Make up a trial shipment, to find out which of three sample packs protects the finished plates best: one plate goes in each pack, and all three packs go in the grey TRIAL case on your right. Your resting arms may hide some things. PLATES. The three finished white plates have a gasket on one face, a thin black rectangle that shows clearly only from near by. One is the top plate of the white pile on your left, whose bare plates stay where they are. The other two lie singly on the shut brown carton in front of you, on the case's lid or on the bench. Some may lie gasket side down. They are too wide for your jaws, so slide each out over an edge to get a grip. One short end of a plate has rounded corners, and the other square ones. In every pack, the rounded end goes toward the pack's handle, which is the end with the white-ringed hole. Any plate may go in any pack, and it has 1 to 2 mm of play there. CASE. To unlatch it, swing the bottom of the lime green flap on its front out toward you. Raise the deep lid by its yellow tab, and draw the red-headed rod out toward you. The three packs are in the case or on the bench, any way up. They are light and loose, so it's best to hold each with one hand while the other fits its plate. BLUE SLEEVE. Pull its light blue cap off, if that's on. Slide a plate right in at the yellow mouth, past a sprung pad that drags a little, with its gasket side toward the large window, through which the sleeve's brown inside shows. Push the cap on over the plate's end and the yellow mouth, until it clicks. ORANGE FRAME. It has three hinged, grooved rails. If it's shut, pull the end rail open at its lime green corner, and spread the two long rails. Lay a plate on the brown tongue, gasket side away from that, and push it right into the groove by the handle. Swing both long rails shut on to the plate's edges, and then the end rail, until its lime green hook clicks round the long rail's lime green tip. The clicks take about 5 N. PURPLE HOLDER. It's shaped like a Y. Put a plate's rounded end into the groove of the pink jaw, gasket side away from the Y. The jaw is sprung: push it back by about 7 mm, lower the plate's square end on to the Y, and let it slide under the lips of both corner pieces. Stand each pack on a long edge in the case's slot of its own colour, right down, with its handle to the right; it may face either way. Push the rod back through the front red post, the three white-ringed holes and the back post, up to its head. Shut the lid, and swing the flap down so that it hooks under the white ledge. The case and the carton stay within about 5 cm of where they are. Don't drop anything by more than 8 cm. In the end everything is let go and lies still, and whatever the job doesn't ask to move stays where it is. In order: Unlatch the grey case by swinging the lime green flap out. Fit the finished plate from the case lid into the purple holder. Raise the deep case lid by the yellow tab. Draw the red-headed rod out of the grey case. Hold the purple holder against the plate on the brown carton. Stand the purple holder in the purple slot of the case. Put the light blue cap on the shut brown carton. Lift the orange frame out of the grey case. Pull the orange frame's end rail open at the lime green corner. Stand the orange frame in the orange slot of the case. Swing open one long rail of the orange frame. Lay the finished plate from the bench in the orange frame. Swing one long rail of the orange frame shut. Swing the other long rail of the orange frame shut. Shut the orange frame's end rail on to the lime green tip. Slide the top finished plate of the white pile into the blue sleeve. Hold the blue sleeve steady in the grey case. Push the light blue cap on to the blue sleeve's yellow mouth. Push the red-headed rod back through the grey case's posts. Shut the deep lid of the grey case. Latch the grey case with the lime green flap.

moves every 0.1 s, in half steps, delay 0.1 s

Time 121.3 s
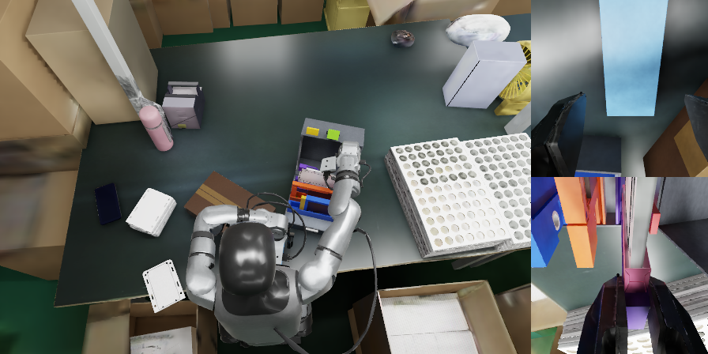C561 R565740376522597498523497597014e545690331 L503767329501600495401502513070e458709331

hold
R498506500502502500490 L500512500
R498512500 L500524498
R496514500 L496526498
R500516498 L496530498
R502520498 L496532496
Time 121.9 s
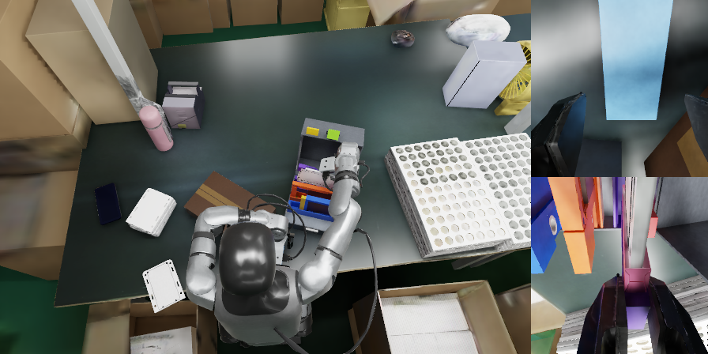C561 R564741377522597499523495597014e545689331 L504769329501600496401501513070e458711330

R502518496 L496528496
R504520496 L496528496
R502522496 L496528496
R502520496 L496522496
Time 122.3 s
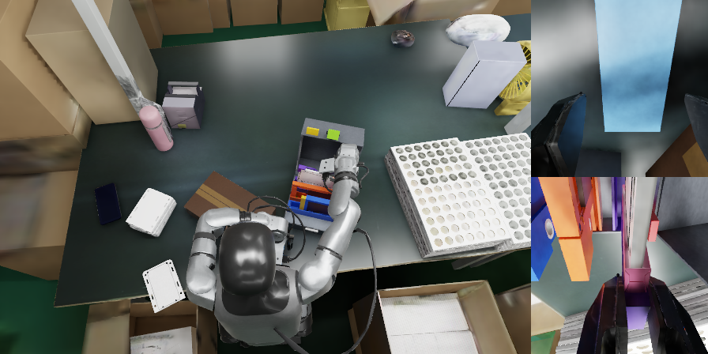C561 R565744377523597499524495597014e545691331 L503773330501600496401501512070e459713330

R504514496 L496520496
R510510494 L496520496
R510508494498502500490 L496518496
R508508496 L496514494
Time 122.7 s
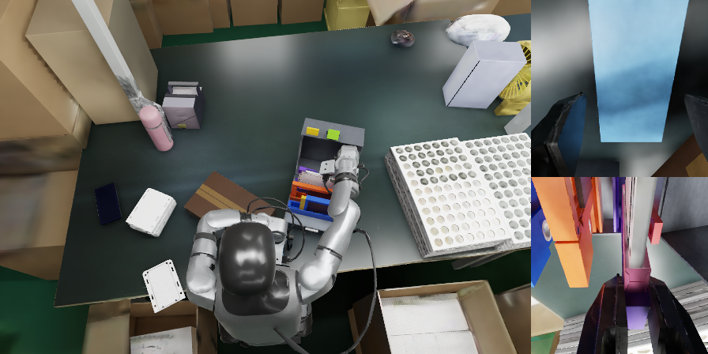C561 R565746376522597499523496597014e545692331 L503776330501600497401501512070e459714329

R504508496498504496490 L496510494500500502470
R498508498496502494490 L496508494498500500470
R496510498496502492490 L498506494498500500483
R496508500496500490490 L498506492498500500493
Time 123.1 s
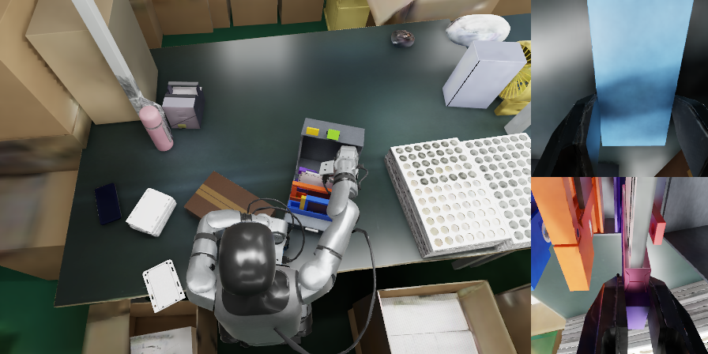C561 R565747376524597498524497597014e544693332 L503777330501600497401501512048e459715329

R500510498498502490490 L498506492498500500493
R498512500496500490490 L498506492498500500493
R498512500498500492490 L498504494
R496512502 L498504494
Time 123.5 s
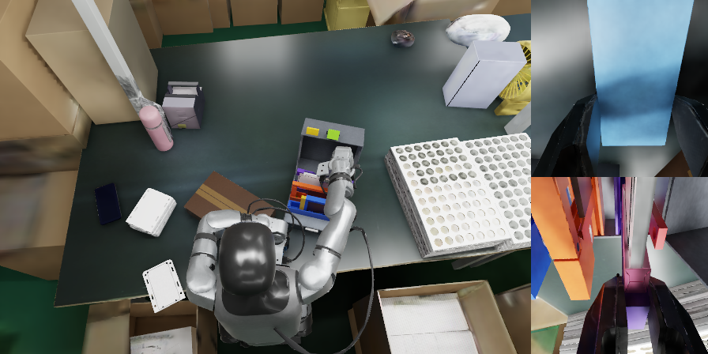C561 R564748376528596496525496597014e543694332 L503777330501600497401501512048e459715329

R500516500 L498506494
R500514500 L498506494
R500514500 L498504494
R502510500 L498504494
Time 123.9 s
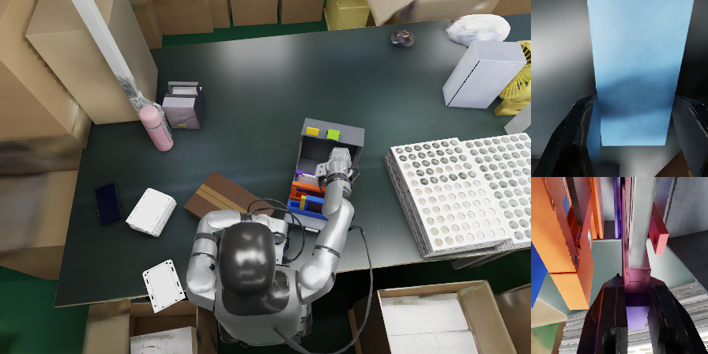C561 R564750377530595496525496597014e542695333 L503777330501600498401501512048e459715329

R502512500 L498504494
R502512500 L498504494
R502514500 L498504494
R500514500 L498504494
